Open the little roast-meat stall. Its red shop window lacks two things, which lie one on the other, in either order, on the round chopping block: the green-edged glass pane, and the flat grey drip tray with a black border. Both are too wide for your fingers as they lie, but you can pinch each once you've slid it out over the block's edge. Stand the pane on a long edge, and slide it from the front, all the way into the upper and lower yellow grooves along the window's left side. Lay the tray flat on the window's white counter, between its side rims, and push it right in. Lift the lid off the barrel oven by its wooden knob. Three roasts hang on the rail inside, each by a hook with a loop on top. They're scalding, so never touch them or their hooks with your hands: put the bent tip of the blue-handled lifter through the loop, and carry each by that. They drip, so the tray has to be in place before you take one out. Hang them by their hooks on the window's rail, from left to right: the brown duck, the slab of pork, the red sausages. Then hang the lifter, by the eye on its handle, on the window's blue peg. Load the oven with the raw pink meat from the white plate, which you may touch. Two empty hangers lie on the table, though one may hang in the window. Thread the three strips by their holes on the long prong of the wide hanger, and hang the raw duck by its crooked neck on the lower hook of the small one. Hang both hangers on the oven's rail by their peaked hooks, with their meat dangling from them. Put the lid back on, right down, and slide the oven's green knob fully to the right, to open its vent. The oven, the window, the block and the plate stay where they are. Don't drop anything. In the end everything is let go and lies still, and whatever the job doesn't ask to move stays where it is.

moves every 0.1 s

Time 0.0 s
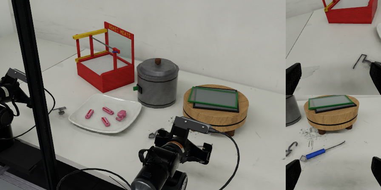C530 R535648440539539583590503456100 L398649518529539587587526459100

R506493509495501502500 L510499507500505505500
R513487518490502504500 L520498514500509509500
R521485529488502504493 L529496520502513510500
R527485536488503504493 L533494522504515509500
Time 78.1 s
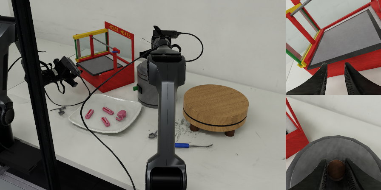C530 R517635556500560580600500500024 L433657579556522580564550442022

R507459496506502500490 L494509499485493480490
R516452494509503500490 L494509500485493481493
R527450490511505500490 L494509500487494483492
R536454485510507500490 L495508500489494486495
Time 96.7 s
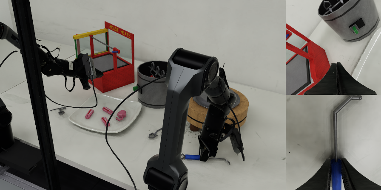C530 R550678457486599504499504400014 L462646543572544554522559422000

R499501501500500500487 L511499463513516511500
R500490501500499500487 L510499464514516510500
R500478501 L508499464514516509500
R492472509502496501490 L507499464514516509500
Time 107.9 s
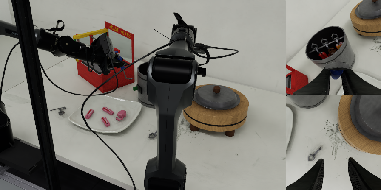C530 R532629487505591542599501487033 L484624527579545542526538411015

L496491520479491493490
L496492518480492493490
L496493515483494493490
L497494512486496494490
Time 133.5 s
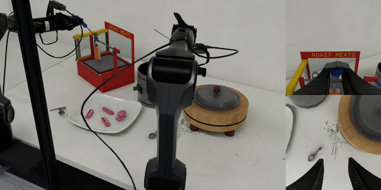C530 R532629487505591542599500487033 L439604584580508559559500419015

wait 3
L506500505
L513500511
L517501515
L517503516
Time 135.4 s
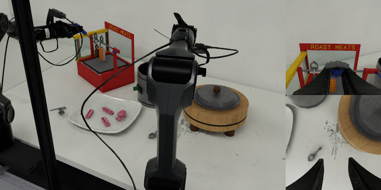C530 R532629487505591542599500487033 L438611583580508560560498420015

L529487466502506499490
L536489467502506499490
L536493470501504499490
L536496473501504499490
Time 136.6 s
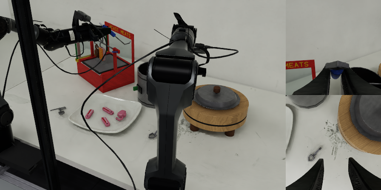C530 R532629487505591542599500487033 L469606561588500548548499412015

L526509487
L521509490500502500490
L519507492
L519506493
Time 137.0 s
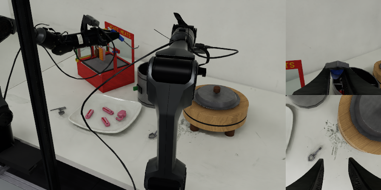C530 R532629487505591542599500487033 L478609556589501546546499411015

L517505493501502500490
L513504495
L510504495
L509503496
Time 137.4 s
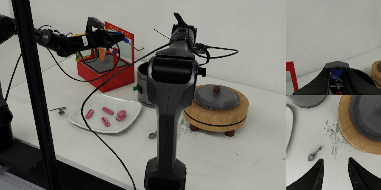C530 R532629487505591542599500487033 L483610554590500544544500410015

L509503496500501499490
L509503496
L509503496
L506501496
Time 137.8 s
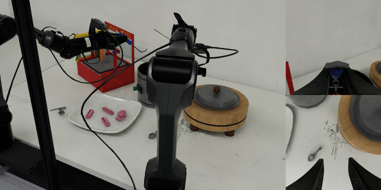C530 R532629487505591542599500487033 L486611554590500544544499410015

L503500498
hold
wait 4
L501515498501502500490
L502530498
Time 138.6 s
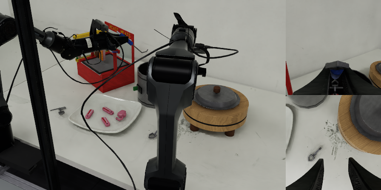C530 R532629487505591542599500487033 L487613553590499543543499410015

L502541499
L501545500501501499490
L501536501
L501526501
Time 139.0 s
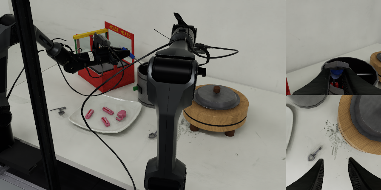C530 R532629487505591542599500487033 L488627553591500542542500409015

L504513503
L508506504
L511500505
L513495506
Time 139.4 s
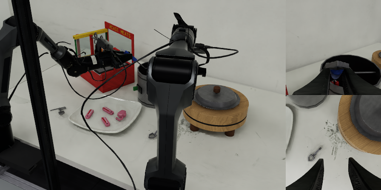C530 R532629487505591542599500487033 L490630555591499542542500409015

L513494506
L512496506
L512497506
L513497506
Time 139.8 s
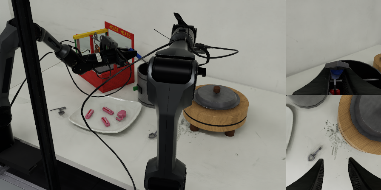C530 R532629487505591542599500487033 L495627557591498541542501409015

L509493504
L504488502
L499485501
L496482500
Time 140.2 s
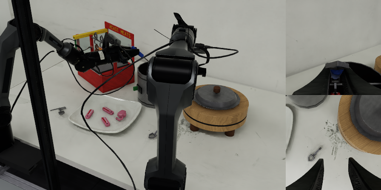C530 R532629487505591542599500487033 L497626558591499542542500409015

L489483495
L483487491
L482486490
L482483491
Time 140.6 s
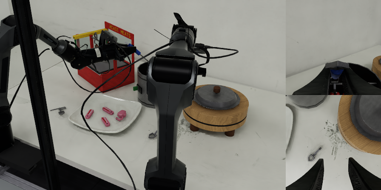C530 R532629487505591542599500487033 L494623556591500542542500409015

L488467494
L492455496
L495449498
L495446498
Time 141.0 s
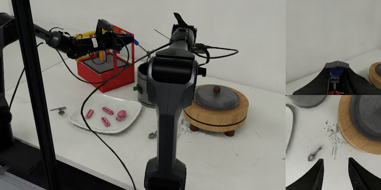C530 R532629487505591542599500487033 L492610555591499541541500409015

L495447499
L494448499
L480461496500498501490
L466474493499497501490
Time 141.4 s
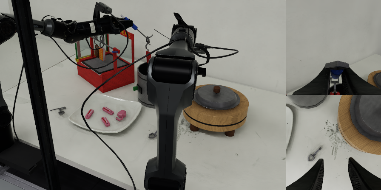C530 R532629487505591542599500487033 L489595554591499542542500409015

L464485493
L461494492499497502490
L458498492499497502490
L455498490499497502490
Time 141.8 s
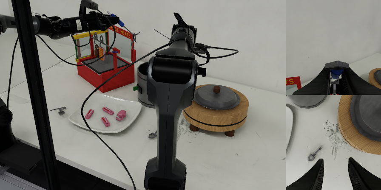C530 R532629487505591542599500487033 L477593553589501545545500411015

L454498491499497501490
L454498491499498501490
L454500493499498501490
L455503497499497502490
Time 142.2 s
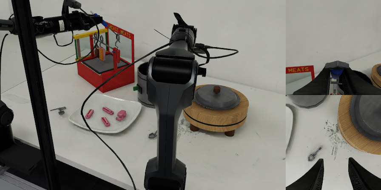C530 R532629487505591542599500487033 L461592552587503549549499413015

L456506500499496502490
L457508503499496502490
L463512512499496502490
L469514520499496502490
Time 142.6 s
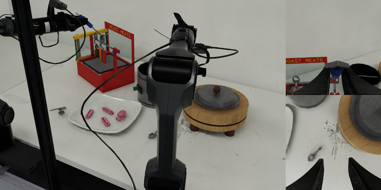C530 R532629487505591542599500487033 L448595556584505554554500416015

L476515522499496502490
L484518527498496502490
L492516528499497501490
L496511527
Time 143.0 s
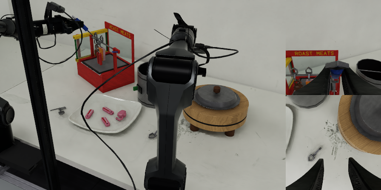C530 R532629487505591542599500487033 L443601564581508557558499418015

L497507523501498500490
L501503518
L505501513
L506500510
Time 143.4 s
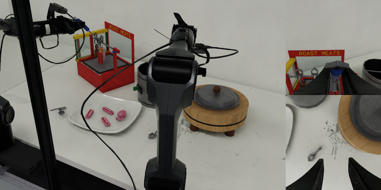C530 R532629487505591542599500487033 L444603570581508558558500419015

L506501509
L506502508
L505502508
L505502508
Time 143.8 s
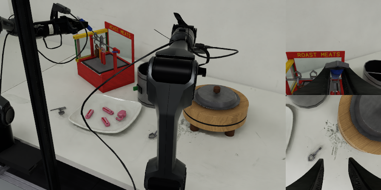C530 R532629487505591542599500487033 L446603572581508558558500419015

L504501507
L502501505
L500500504
L499500503
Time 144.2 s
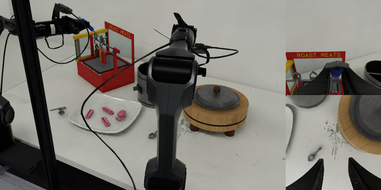C530 R532629487505591542599500487033 L447604573581508558558500419015

L499500502
L499500502
L499500502
hold
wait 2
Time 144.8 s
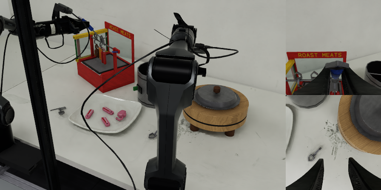C530 R532629487505591542599500487033 L447604574580508559559500419015

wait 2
L506500506
L513500512
L516501515
L516503515
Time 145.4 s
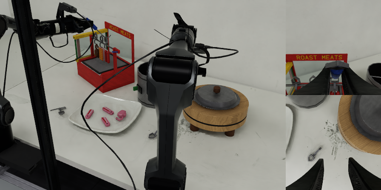C530 R532629487505591542599500487033 L451604577581508559559500419015

L510508509
L505513504
L498514500
L495515498499499499490
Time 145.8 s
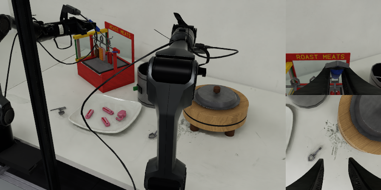C530 R532629487505591542599500487033 L452607579580508560560501420015

L492513493
L490509489500501499490
L486507486
L483503484
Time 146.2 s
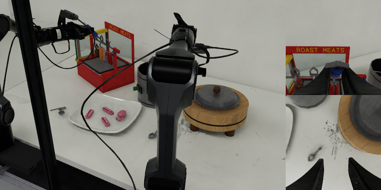C530 R532629487505591542599500487033 L450611577580508560560499420015

L481498476501494502490
L480495469501488504490
L482489463502484506490
L485486461502484506490
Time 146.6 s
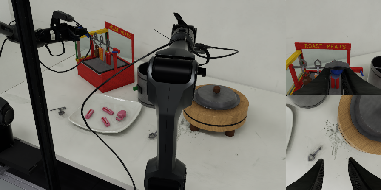C530 R532629487505591542599500487033 L444609569573510568568502427015

L489488467501488505490
L493496471497490506490
L498503472493490508490
L504515478487493512490
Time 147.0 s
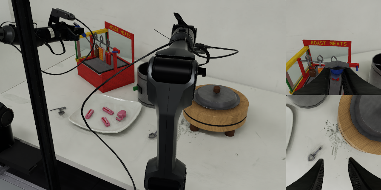C530 R532629487505591542599500487033 L443606558561517577577507437015

L508524485483495515490
L513529494481499515490
L518530498482502515490
L522535504482506515490
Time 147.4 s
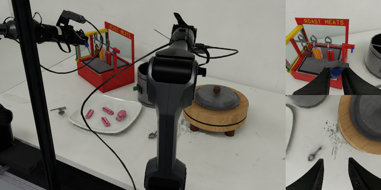C530 R532629487505591542599500487033 L448615556555542572577508437015

L525538505481508514490
L519527503487507509490
L518526507489507508490
L519528512490508508490
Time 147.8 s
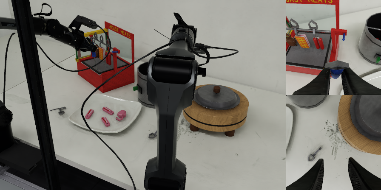C530 R532629487505591542599500487033 L455625558555560559571505429015

L519528513490508507490
L519529513490507506490
L517526514492506505490
L515523514494506504490
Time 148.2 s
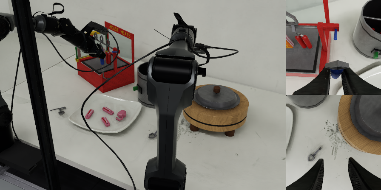C530 R532629487505591542599500487033 L463634561555569546564501423015

L511520512495505503490
L507514509497503502490
L506509508
L506505508
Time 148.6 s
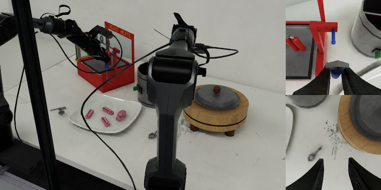C530 R532629487505591542599500487033 L466639564555572541561499420015

L506504508
L505503508
L505503507500500501490
L506503506
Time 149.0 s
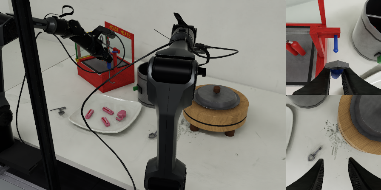C530 R532629487505591542599500487033 L468640566556572541561498421015

L506504506
L504504504
L501502503
L499501502
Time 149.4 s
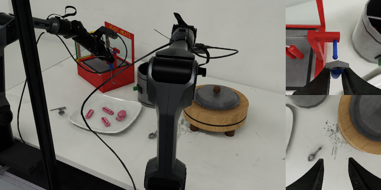C530 R532629487505591542599500487033 L470641567556572541561498421015

L498500501
L498501501
L498501501
hold
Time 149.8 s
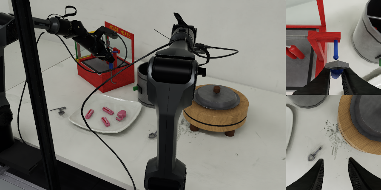C530 R532629487505591542599500487033 L470641567555573541561499421015

hold
hold
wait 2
L501501502500501499490
L502501505
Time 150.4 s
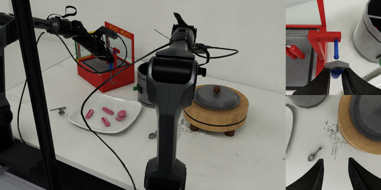C530 R532629487505591542599500487033 L470642568555573541560499420015

L506502506
L509503506
L507502504
L506501504
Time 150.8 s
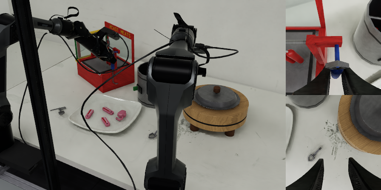C530 R532629487505591542599500487033 L472643569555573541560499420015

L507500505
L509500506
L506501504
L505503503
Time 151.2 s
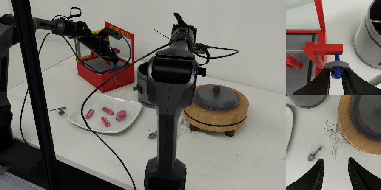C530 R532629487505591542599500487033 L474643571556572541560499420015

L504504503
L504503502501500499514
L503501502501500499512
L502501501501500499509
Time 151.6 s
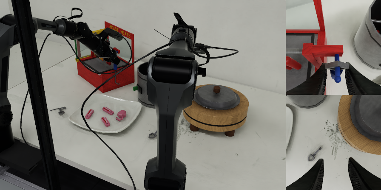C530 R532629487505591542599500487033 L475644571556573541560499420026

hold
hold
hold
hold
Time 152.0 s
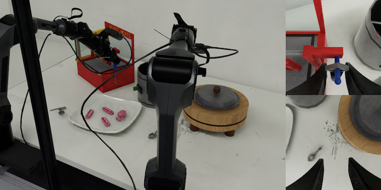C530 R532629487505591542599500487033 L475644571556572541560499420026

hold
hold
hold
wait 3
L487490492
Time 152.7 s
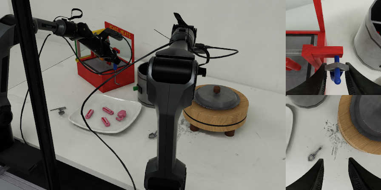C530 R532629487505591542599500487033 L475644571556572541560499420026

L474481483
L474477477501504502500
L480476475503507504500
L494486477505512507500
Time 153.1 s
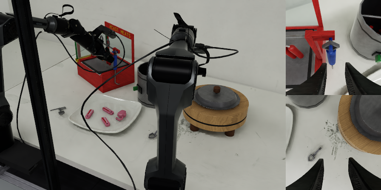C530 R532629487505591542599500487034 L469639565557572540558500418026

L503496478507515510500
L509502479509518513500
L513505477509520514500
L514505478509520514500
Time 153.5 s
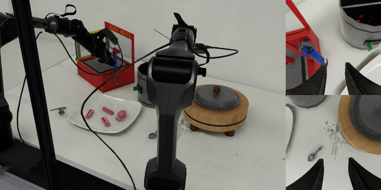C530 R532629487505591542599500487034 L472640558555576536539515409026

L514504480510520513500
L515504482510520513500
L515506482510520513500
L514506481510520513500
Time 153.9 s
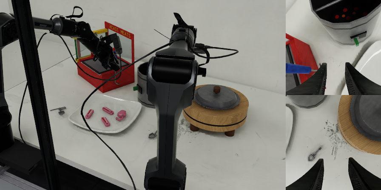C530 R532629487505591542599500487034 L478642551553579532515528405026

L514506481510520513500
L513506482511520513500
L513506482511520513500
L512506482511520513500
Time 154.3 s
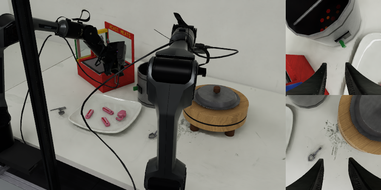C530 R532629487505591542599500487034 L483645544550582529490539409026

L512506481511520512500
L511506481511520512500
L511506481511520512500
L511506481511520512500
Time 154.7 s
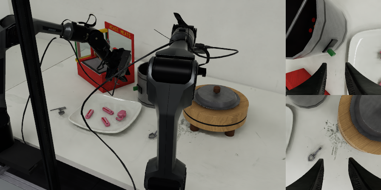C530 R532629487505591542599500487034 L488647537547584528465547419026

L511505481512520512500
L510505481512520511500
L510505481512519511500
L509505482512519511500
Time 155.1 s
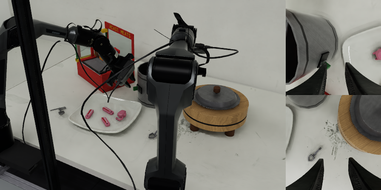C530 R532629487505591542599500487034 L492650530544585528443551435026

L509506482512519511500
L508506482513520510500
L508506481513520510500
L507506481513520510500
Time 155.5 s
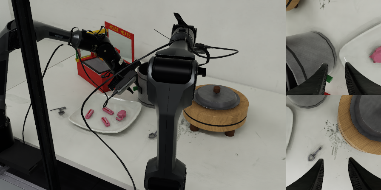C530 R532629487505591542599500487034 L495652523543586529427551454026

L506507481512520511500
L506508481513520510500
L505508481513520510500
L506507481513520509500
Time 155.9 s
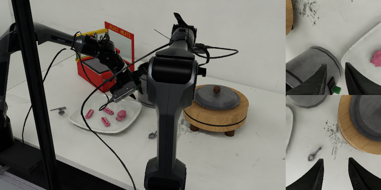C530 R532629487505591542599500487034 L498654516542586530415549480026

L506507481513520509500
L505508480514520509500
L504508480514520509500
L504509480514520509500
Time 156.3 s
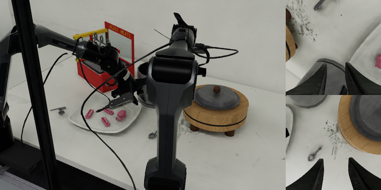C530 R532629487505591542599500487034 L501656508542585531410543506026

L504508481514520509500
L504508480514520508500
L503508480514520508500
L503508480515520508505
